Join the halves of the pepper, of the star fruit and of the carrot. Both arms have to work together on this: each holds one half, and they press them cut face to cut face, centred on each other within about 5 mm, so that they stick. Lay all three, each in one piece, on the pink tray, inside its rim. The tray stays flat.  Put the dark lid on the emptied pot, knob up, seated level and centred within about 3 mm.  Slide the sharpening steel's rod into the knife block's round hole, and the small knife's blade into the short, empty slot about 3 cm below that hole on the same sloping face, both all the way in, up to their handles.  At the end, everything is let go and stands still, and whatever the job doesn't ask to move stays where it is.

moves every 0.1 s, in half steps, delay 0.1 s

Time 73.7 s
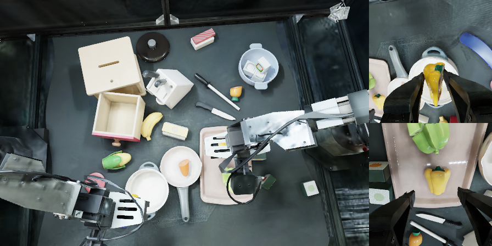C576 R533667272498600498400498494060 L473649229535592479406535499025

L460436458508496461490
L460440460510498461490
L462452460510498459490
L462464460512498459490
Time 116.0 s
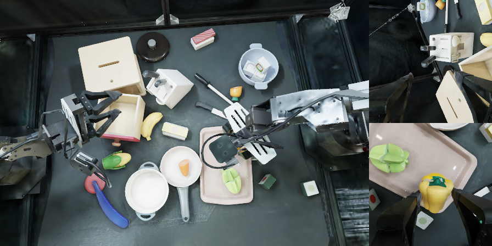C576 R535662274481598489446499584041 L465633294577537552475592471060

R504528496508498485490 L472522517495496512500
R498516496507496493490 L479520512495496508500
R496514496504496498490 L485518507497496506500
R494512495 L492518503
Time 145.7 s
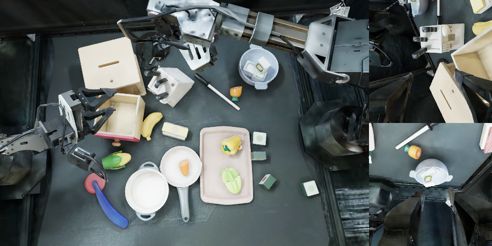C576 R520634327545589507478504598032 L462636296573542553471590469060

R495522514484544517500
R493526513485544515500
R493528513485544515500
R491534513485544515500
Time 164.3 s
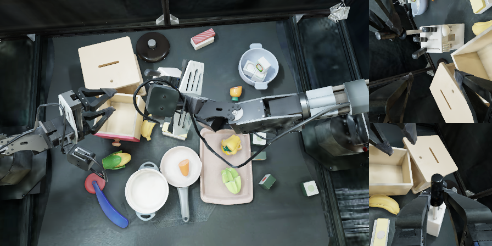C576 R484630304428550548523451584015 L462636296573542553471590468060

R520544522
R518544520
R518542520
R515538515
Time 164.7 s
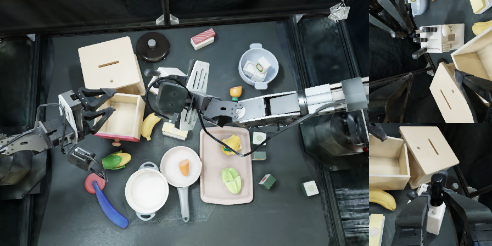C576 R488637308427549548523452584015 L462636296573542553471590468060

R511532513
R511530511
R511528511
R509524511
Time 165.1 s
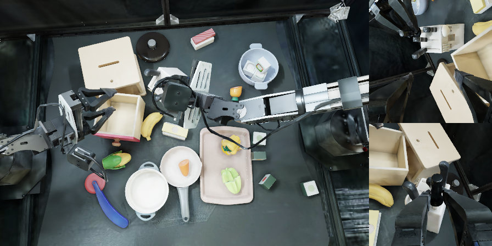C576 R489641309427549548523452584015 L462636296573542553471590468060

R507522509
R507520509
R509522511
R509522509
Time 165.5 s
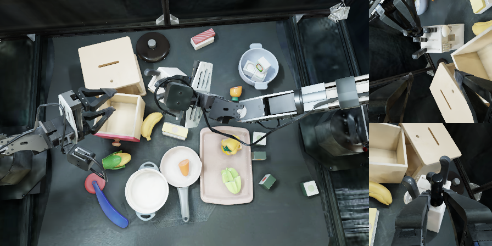C576 R490643310427549548523452584015 L462636296573542553471590468060

R507518507
R506514505
R506512503
R504512504
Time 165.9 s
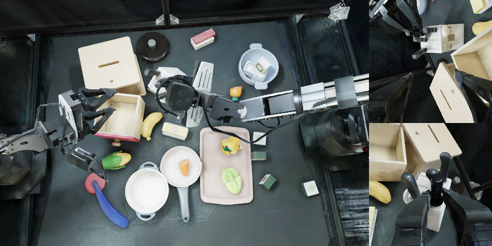C576 R490644311427549548523451584015 L462636296573542553471590468060

R504510504
R504510504
R504506502
R502504502
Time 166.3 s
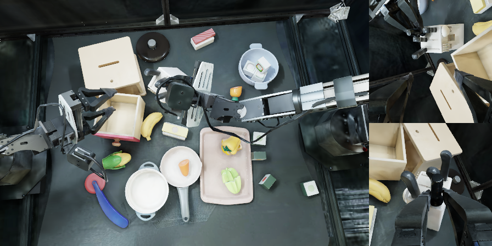C576 R491644311427549548523451584015 L462636296573542553471590468060

hold
hold
hold
hold
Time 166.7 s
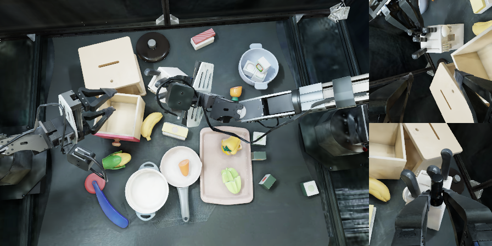C576 R491645311428550548522451584015 L462636296573542553471590468060

R500498500500500500514
R500500500500500500512
R500500500500500500507
hold
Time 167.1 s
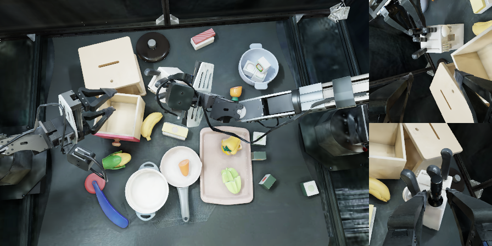C576 R491645311428550548523451584026 L462636296573542553471590468060

R507492495 L504502496498502504477
R513490491 L511506491495502508477
R529472475 L528510481490506517486
R542452460 L543514472488510525500
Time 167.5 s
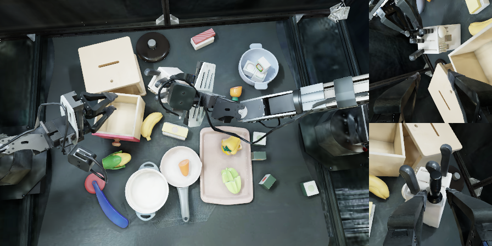C576 R494645312429550550523450584026 L463638296571547552465588468038

R546456456493506505526 L552520461483512530500
R548472462485514507526 L557522455479510532500
R546494482479526506515 L557522453477510532500
R545508492475532506500 L557522451477510532500
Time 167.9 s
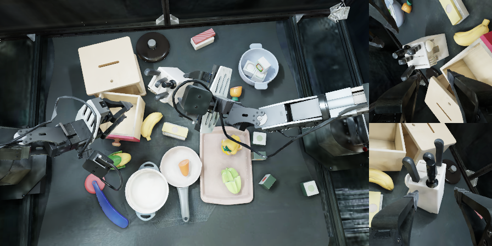C576 R501640307431551552529455584050 L470642291564564543446577466037

R543516496473534505500 L557522453477508534500
R542518498473534505500 L557522451477508534500
R543518496471534507500 L557522451477510534500
R543520496471534507500 L557520451479510534500
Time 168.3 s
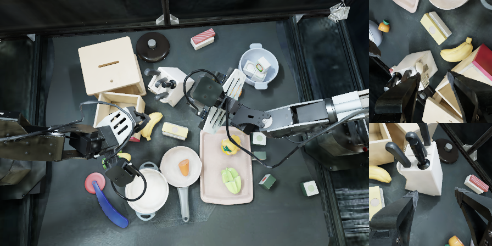C576 R510644308444559558552470580051 L480648283546583530426555462037

R543520496471534507500 L559518451481512534500
R541520496473534505500 L559518451481512532500
R543520496473534505500 L557516451481512532500
R543520496473534505500 L557516451481512534500
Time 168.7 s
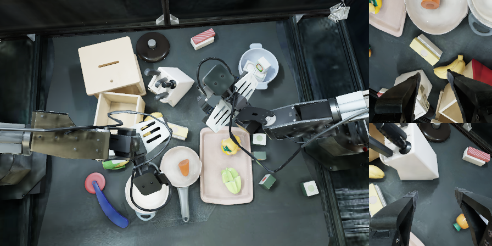C576 R517647309454566559568483572051 L488654277529593520414535463037

R542520500471534507500 L557512451481514534500
R542522502471536507500 L557512451481514534500
R544522506471536505500 L555510451481514532500
R544522506473536505500 L555510451481514532500
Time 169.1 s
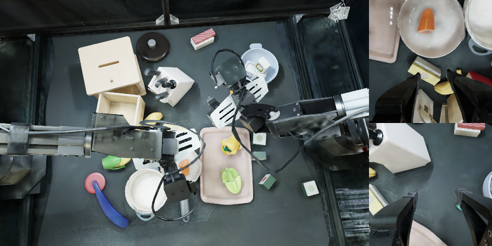C576 R525652309466576556584498554051 L497660269504600507406506467037

R544520504473536505500 L555510451481516532500
R544522504473536505500 L555506453483516532500
R544522506471536505500 L536510463488512521500
R544522506471536505500 L519514474491508509500
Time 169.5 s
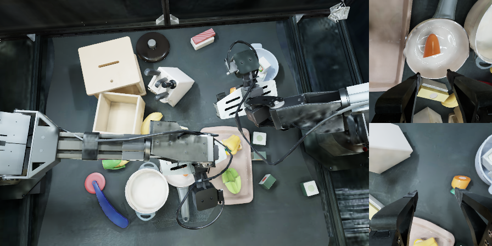C576 R532655310475582551593507536051 L504665263485599499405485473037

R542522506471536507500 L512500485494504499500
R540522504473536507500 L509488489496504496500
R526516501482524504500 L509480491496504496500
R522514500484520502500 L509476493499504494500
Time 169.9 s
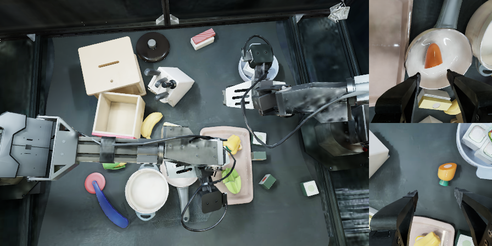C576 R540660311483590541599514511051 L505669261480598497405480475037

R522514500485518505500 L509478493499504494500
R522514502485518505500 L509478495499504494500
R516508502490514503500 L507478495499502494500
R506510503494508503500 L507478495
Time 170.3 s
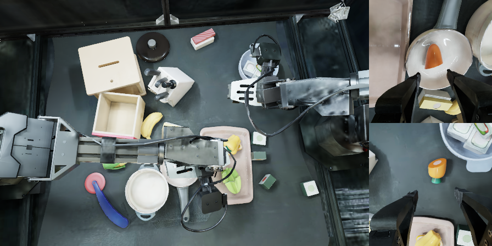C576 R544662312486593535599516498051 L505669261480598497405480476037

R502512502496504502500 L506480497
R502516504 L502486498
R500520504496502500500 L502490500
R501520506 L502496502
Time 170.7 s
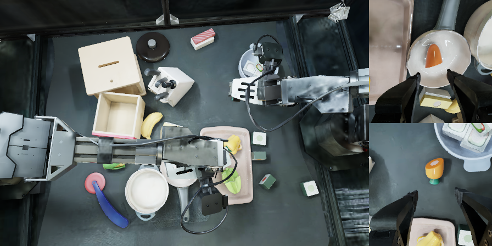C576 R544663312486593534599517496051 L506666260482598497405482476037

R500514504
R500508500
R500506498
R500506498
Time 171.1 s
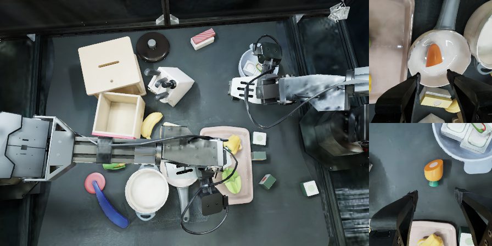C576 R544664313486593533598517494051 L506666260483598497405482476037

R498506498
R498506498
hold
hold
hold
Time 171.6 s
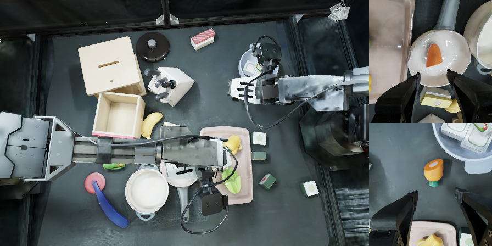C576 R544665313486593533599516495051 L506666260483598497405482476037

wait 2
R498512504502502502500 L497514494502496502500
R495526510504504504500 L493526491504490504500
R493538513504504504500 L489538491506490505500
R492542515 L485548490505492507500
R492538515 L485550492503494506500
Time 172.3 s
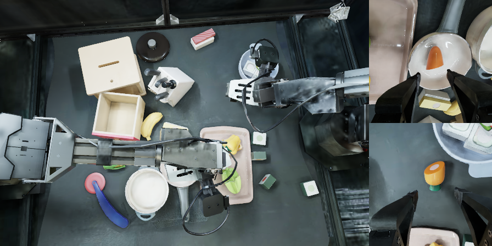C576 R543671314485593535598518494051 L506669259483599498405483472037

R497526514502502502500 L486544497503496506500
R499520512 L486540499501498506500
R499518510 L486540499501498506500
R499518512 L486538499501498506500
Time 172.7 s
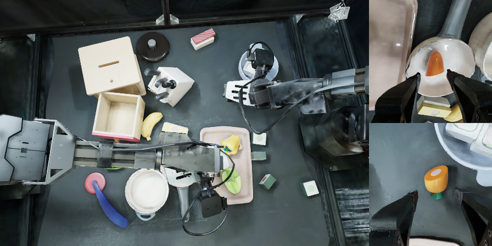C576 R542675316484592535598519494051 L506672259484599498406484471037

R499516510 L488536499501498506500
R499514510 L486536499501498508500
R499512510 L486534499501498508500
R499512510 L486534499501498506500
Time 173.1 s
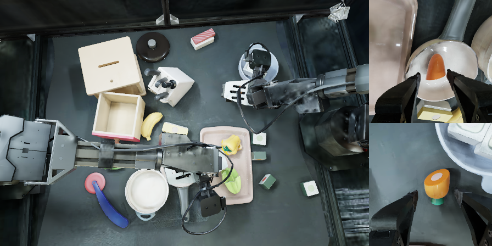C576 R541678317484592535598519494051 L505674259483599498406483471037

R499506506 L488530499501498506500
R502502504 L488526499501498506500
R502500504 L488522499501498506500
R502500504 L488522499501498506500
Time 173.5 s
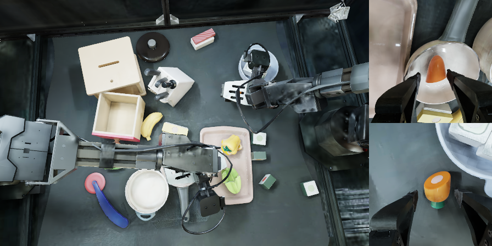C576 R541679317484592535598519494051 L505675259483599498406483471037

R502500504 L490522499501498506500
R504500502 L488522499501498506500
R502498504 L490516499
L494510499
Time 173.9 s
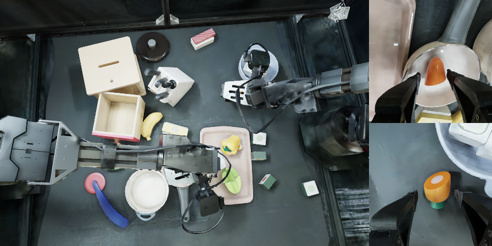C576 R541679317484592535598519494051 L504677259482598498406482470037

L498504500
hold
hold
hold
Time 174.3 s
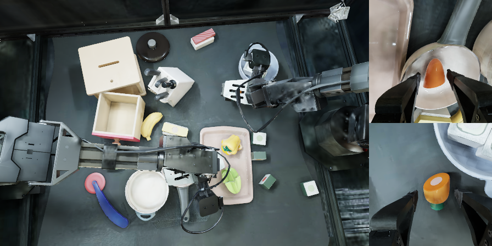C576 R541679318484592536598519493051 L504678259481598499407481470037

R500500498500500500460 L500502500500500500463
R500500498500500500460 L500500500500500500463
R500500500500500500462 L500500500500500500472
R500500498500500500470 L500500500500500500473
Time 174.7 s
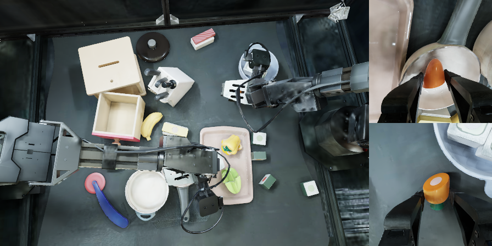C576 R542679318484592536598519493030 L504678259481598499407481470028

R500500498500500500471 L500500500500500500473
R500500498500500500471 L500500500500500500473
R500494498 L500496500
R500488498 L500488500
R498462500 L502462500
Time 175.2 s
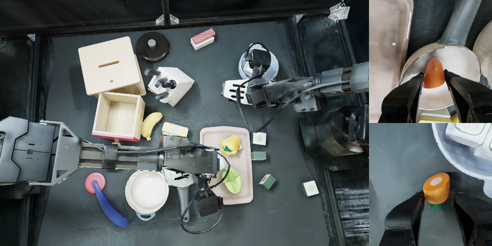C576 R542679318485592535598519492030 L504678259480598499407481470028

R496438500 L502438500
R490424501 L508418499
R486424501 L512406501499500494490
R484440500 L512418501499500492490
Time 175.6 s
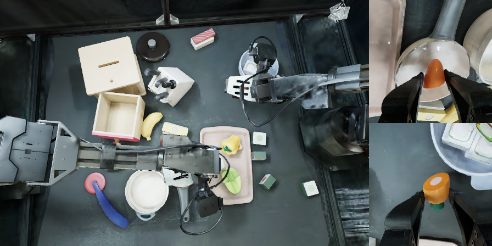C576 R543669318486593535598517492030 L502671259477597499407478470028

R486456503 L512434499499500492490
R486472503 L512452499499500492490
R484482502 L512462499499500492490
R486488503 L512468499499500492490
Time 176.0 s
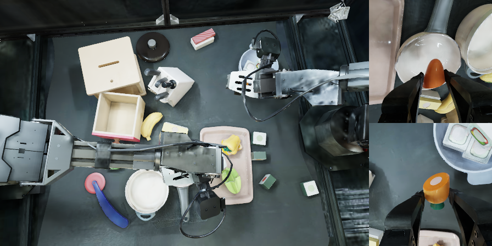C576 R543665318486593535598517492030 L502667259477597499407478470028

R484486502 L512470499499500492490
R484486502 L512470499499500492490
R484488502 L512470501499500492490
R490492503 L510474501499500494490
R494494499 L504486498
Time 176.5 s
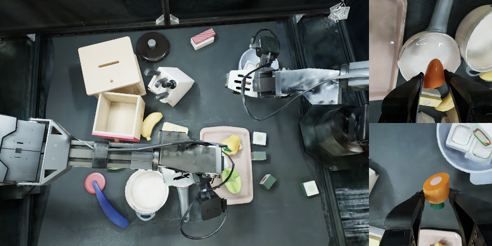C576 R542664318485592535598519492030 L503664258480598498407480470028

R496496500 L502494500
R496498500
hold
hold
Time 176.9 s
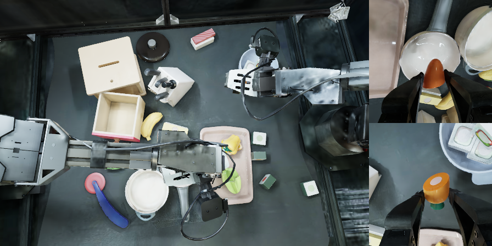C576 R541663318485592535598519492030 L504663258480598498407481470028

hold
R498500496496502498490 L504498502506498497490
R497498492492506497490 L506500505511498495490
R492496481482514496490 L513498507521496490490
R487498473474518495490 L518498506529496487490
R483494468469524493490 L520498506538494484490
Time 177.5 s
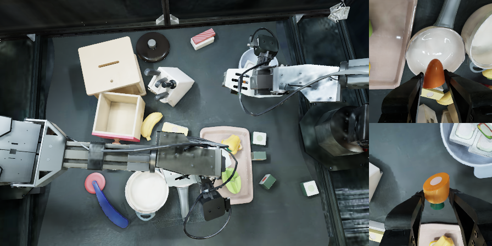C576 R539662315487595528597517486030 L507661261487599508407490465028

R483492468465528493490 L521498508540494482490
R481488466463528492490 L521500510542494482490
R481486464463528492490 L523500514542494482490
R481484464463528492490 L521500516544492482490
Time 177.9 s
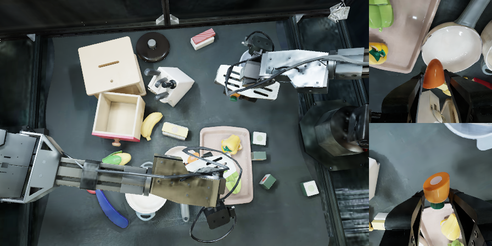C576 R536660309494599509594508468030 L511659262498595530409511460028

R481482464463528492490 L521502516544494484490
R479480464463528492490 L521504516544494484490
R477478464463528492490 L523512514544494484490
R477476464463528492490 L525516516544492484490
